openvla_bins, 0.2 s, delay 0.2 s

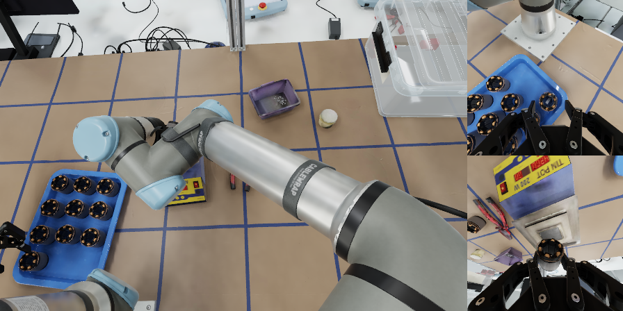R -165 -69 734, 20 -14 97, -96 -23 17, 50. L -567 269 685, 29 64 71, -77 60 -22, 70. Camera 793, -6 -41 -91

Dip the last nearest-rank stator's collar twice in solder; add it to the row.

131 126 124 103 123 133 29 128 128 128 128 128 128 203
